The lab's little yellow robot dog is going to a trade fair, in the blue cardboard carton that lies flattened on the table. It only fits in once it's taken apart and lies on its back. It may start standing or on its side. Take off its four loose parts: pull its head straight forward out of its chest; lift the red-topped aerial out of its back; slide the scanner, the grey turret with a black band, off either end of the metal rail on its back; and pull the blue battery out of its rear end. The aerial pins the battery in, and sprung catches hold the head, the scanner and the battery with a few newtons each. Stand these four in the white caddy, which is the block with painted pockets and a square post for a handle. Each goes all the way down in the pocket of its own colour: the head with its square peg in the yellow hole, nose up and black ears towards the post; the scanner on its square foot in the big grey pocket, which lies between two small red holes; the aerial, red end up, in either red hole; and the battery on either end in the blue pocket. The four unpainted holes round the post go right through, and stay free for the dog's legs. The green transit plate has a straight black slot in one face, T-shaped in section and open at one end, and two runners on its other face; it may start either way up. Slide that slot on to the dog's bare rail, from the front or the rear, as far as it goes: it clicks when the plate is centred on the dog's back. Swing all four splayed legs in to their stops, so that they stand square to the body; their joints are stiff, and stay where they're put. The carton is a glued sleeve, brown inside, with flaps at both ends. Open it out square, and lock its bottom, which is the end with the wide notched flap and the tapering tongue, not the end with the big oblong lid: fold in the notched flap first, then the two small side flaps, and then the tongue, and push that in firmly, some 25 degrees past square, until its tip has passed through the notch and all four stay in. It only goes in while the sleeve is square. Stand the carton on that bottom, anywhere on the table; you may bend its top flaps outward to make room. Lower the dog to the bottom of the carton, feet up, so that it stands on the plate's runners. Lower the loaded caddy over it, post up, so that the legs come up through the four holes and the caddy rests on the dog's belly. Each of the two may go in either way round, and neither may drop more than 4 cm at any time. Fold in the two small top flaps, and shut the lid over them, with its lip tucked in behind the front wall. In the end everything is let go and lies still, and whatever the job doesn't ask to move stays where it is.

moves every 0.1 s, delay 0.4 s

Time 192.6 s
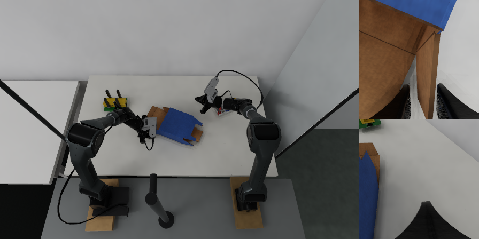C561 R522727402427551545549493587000 L466751363544590500502499400029

R489478490499495511500
R490480490499495510500
R492483492500496508500
R494487494500497505500
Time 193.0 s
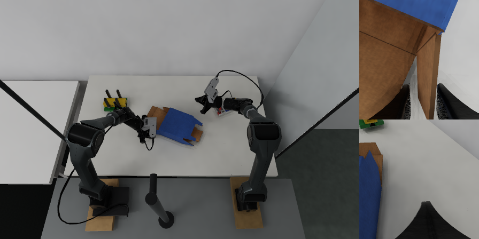C561 R522727402426551544548494587000 L466751363544590500502499400029

R496491496501498503500
R498494497
R499496498
R500498499
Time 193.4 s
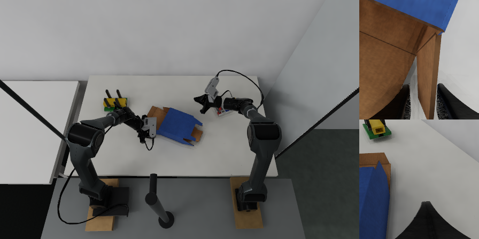C561 R520724400422546542546498589000 L466751363544590500502499400029

hold
hold
hold
hold
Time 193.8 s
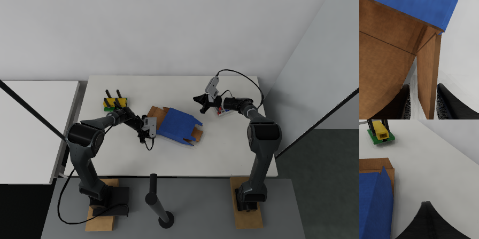C561 R520722399420544541545499589000 L466751363544590500502499400029

hold
hold
L510497501501503497514
L518495502501506495514
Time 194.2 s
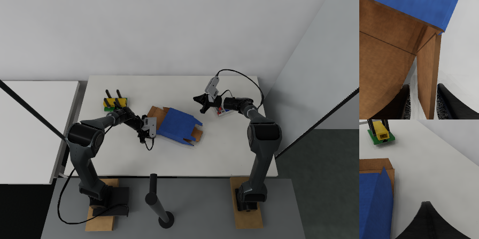C561 R520722399420544541545499589000 L466751363544590500502499400029

L522495502501507494507
L521498500499507495500
L513501498498505497500
L511501497498504497500
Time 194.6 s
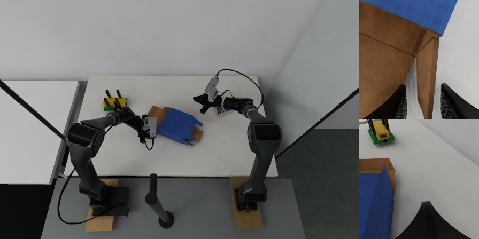C561 R520722399420544541545498589000 L467750364545589500500500400039

L509501496498504497500
L510500495498504496500
L510500495498504496500
L511500495498504497500
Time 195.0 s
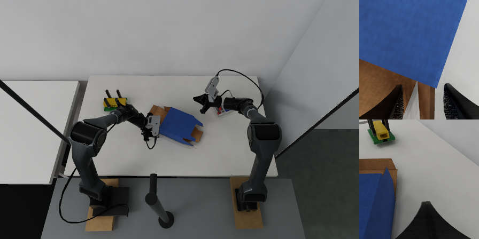C561 R520722399420544541545499589000 L473748365550587498494501400043

L511500495498504497500
L509500495498503497500
L506501495498502498500
L503502496
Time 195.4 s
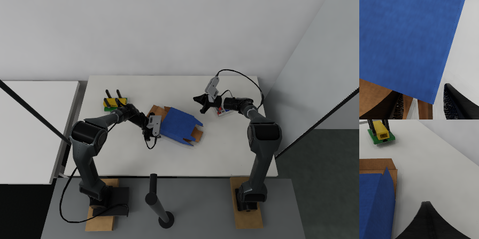C561 R520722399420544541545499589000 L476747364553585496490502401043

L502503496498501499460
L502503497497501499460
L502503497497500500472
L501502497498500500492
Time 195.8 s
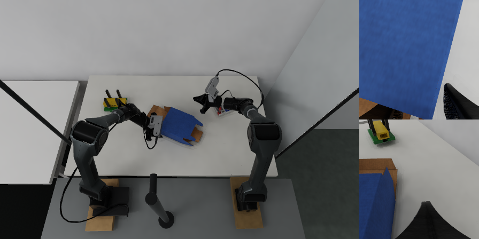C561 R520722399420544541545499589000 L478746364555583495487502401043

L500503497
L500502497
L500502497
L500502498
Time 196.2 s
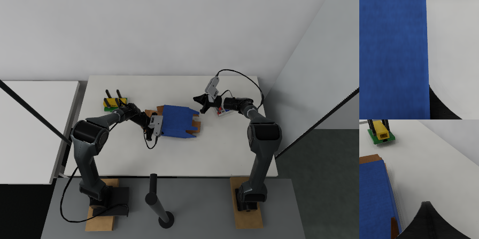C561 R520722399420544541545499589000 L478746364555583494486502401002

L500502498
L500502498
L500502498
L500502498
L500502498
L499502498
L499502498
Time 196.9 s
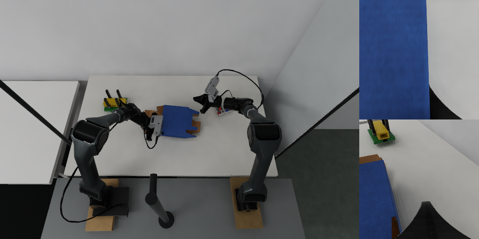C561 R520722399420544541545499589000 L478746364555583493487501401002

L500502498
L500502498
L499501498
L499501499
L499501499
hold
L489498509500497500498
L479494519500494500498
L474492525500493500498
L472490530502492501498
L480490526504494501498
L483492524505496500498
L484494523505497500498
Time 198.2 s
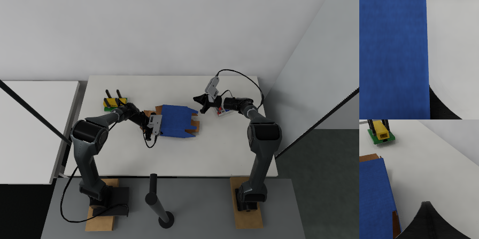C561 R520722399420544541545499589000 L476746364556582492489498401002

L484494524505497500498
L484495523505497500498
L485496522505497501498
L486497521506497501498
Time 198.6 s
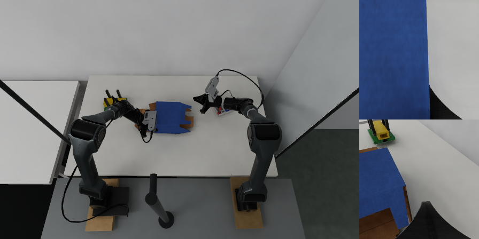C561 R520722399420544541545499589000 L470746368556583493495495400002

L487497520506498501498
L488499520507498501498
L489502521508498501498
L490503521508498501498
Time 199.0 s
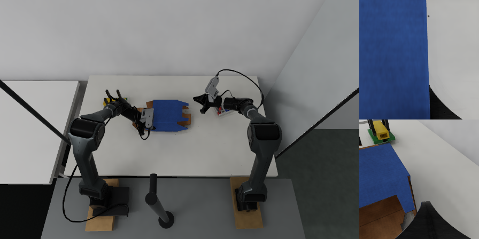C561 R520722399420544541545499589000 L468746370557582493497494400002

L490503521508498502498
L490503521508498503498
L490502520508497503498
L491502520508497503498
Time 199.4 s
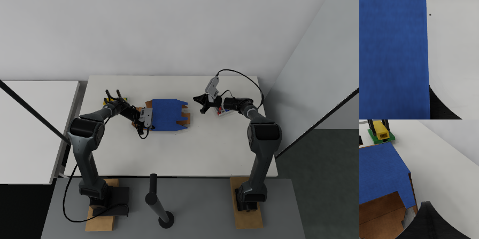C561 R520722399420544541545499589000 L467746371558581493497494400002

L491502520507498503498
L490502520507498503498
L491502520507497503498
L490503520508497503498
L490503520508497503498
L490502519508498503498
L491502519507498503498
L491502519507498503498
L490502519507497503498
L490503520508497503498
L500500500500500500498
hold
L499500502
L498501503
L497498504504499502498
L495496504506499503498
L494496507508498505498
L492496509509497506498
L492496510508498505498
L492496510506499503498
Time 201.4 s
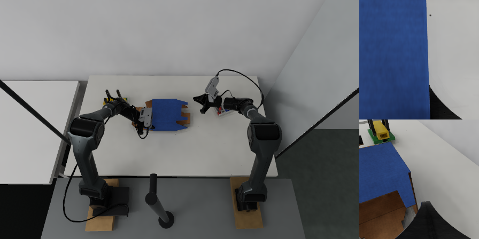C561 R520722399420544541545499589000 L467746371558581494497494400002

L492499510506499503498
L492502510506499503498
L492503510506499503498
L491502510505499502498
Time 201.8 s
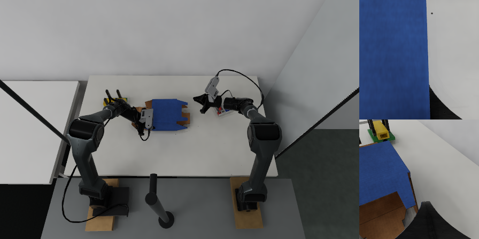C561 R520722399420544541545499589000 L467746371556583497499497400002

L491502510505499503498
L492502510505499503498
L492502510505499503498
L492502510505499503498
L492502510505499503498
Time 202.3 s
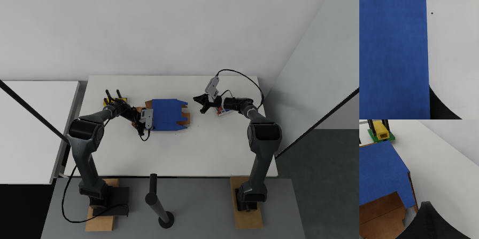C561 R520722399420544541545499589000 L467746371556583497499497400002

L491502510505499503498
L492502510505499503498
L492502510505499503498
L492502510505499503498
L492502510505499503498
L492502510505500503498
L492502510505499503498
R489510498499499500500 L491502510505499503498
R478520496498499500500 L491502510505499503498
R468528494498498500500 L492502510505499503498
R472529494497498500500 L492502510505499503498
R478529496 L491502510505499503498
R485528498 L491502510505500503498
R485528498500499499500 L492502510505499503498
R483527497501498499500 L492502510505499503498
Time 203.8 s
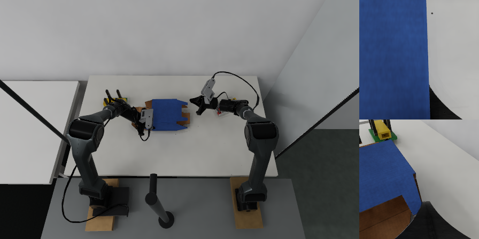C561 R514726398420544540544500590000 L467746371556583497499497400002

R486521496501497499500 L491502510505499503498
R485515495501497499500 L492502510505500503498
R485512495 L492502510505499503498
R484511495501497500500 L492502510505499503498
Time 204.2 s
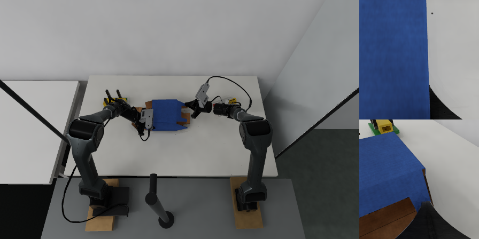C561 R509734398420544540545501589000 L467746371556583497499498400002

R484509495500497500500 L491502510505499503498
R487507495501497500500 L491502510505500503498
R488505496 L492502510505499503498
R487504498 L492502510505499503498
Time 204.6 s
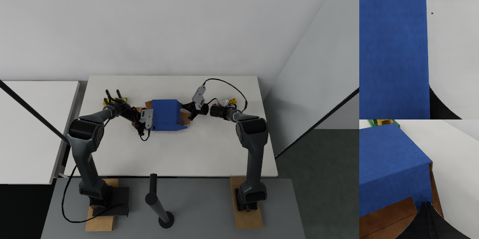C561 R506738398420544540545500590000 L467746371556583497499498400002

R486504499501498500500 L492502510505499503498
R487504499 L491502510505499503498
R489502497 L491502510505500503498
R491501496501497500500 L492502510505499503498
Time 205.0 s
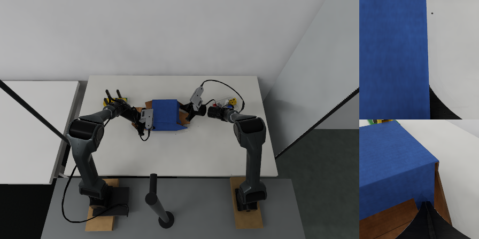C561 R503740398420544540545500589000 L467746371556583497499498400002

R492500496501497500500 L492502510505499503498
R493500495501497500500 L492502510505499503498
R493500495501496500500 L491502510505500503498
R493500495501496500500 L492502510505500503498
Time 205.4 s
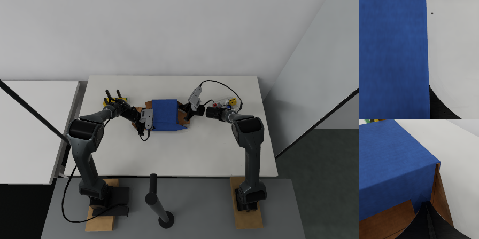C561 R502741399421544541546500589000 L467746371556583497499498400002

R495499496501497500500 L492502510505499503498
R496499496 L492502510505499503498
R497499496 L492502510505499503498
R498499497 L492502510505499503498
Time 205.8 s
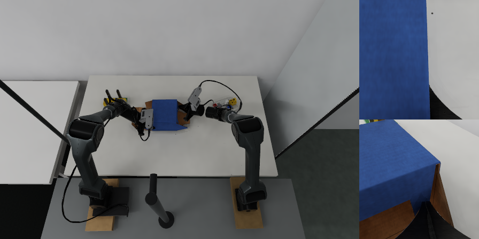C561 R501741399421544542546500589000 L467746371556583497499498400002

R499499498 L491502510505499503498
L492502510505500503498
L492502510505500503498
L492502510505499503498
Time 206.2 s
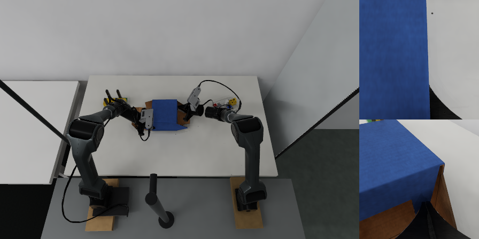C561 R500741399420544541545499589000 L467746371556583497499498400002

L492502510505499503498
L491502510505499503498
L492502510505500503498
L492502510505500503498
L492502510505499503498
R513494506501501500500 L492502510505499503498
R526489512503502500500 L492502510505499503498
R532487515503502500500 L491502510505500503498
R530489525 L491502510505500503498
R523492531500502500500 L492502510505499503498
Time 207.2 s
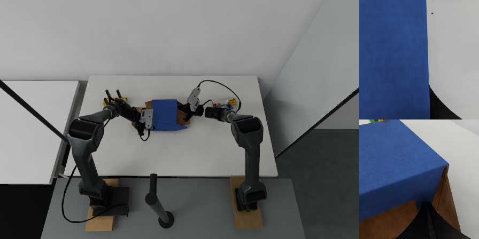C561 R500741398420544540544499590000 L467746371556583497499498400002

R513504530497501500500 L492502510505499503498
R508518526493501499500 L492502510505499503498
R505523520494503499500 L492502510505499503498
R504521516497504500500 L491502510505499503498
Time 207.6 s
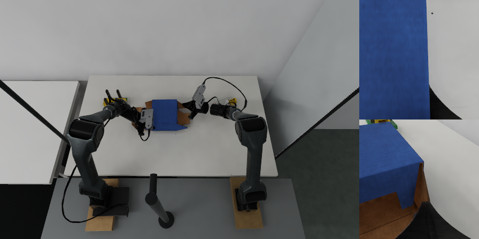C561 R507738402419542540543496590000 L467746371556583497499498400002

R504512512500505500500 L492502510505500503498
R505504511501505500500 L492502510505499503498
R504500495500504500500 L491502510505499503498
R504501480498504499500 L492502510505499503498
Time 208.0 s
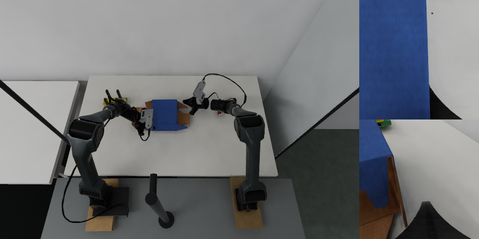C561 R507743408418544536540499592000 L467746371556583497499498400002

R504500482498504499500 L492502510505499503498
R500496483 L491502510505499503498
R498495483501502500500 L491502510505500503498
R492496481 L492502510505500503498
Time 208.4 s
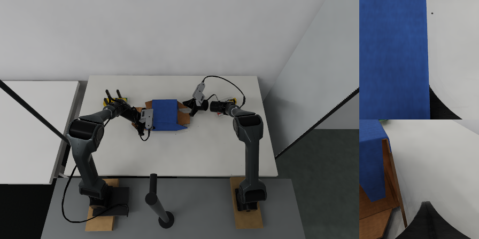C561 R507746407418545536541501591000 L467746371556583497499498400002

R487496481502502500500 L492502510505499503498
R486495489502503500500 L492502510505499503498
R487496496502504500500 L492502510505499503498
R493497500501504500500 L491502510505499503498
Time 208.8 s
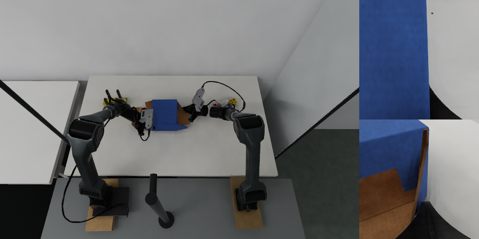C561 R506746399418545536541502591000 L467746371556583497499498400002

R498497502501503500500 L492502510505499503498
R515491501501504499500 L491502510505500503498
R530485500501504499500 L491502510505499503498
R529486501500504499500 L492502510505499503498
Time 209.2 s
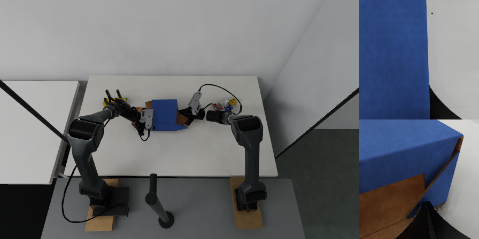C561 R501746395418544538542500591000 L467746371556583497499498400002

R525491489498502499500 L492502510505499503498
R520496474495500499500 L492502510505499503498
R514498462495499499500 L491502510505500503498
R510498458497500499500 L491502510505499503498
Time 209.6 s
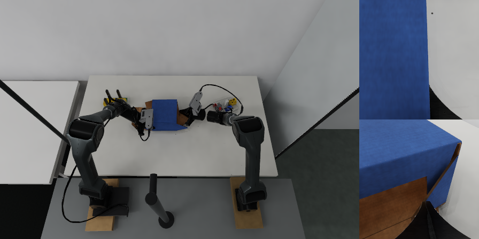C561 R504743394419543540544499590000 L467746371556583497499498400002

R507498464 L492502510505499503498
R506498464 L492502510505499503498
R505499462 L491502510505499503498
R504500465 L492502510505500503498
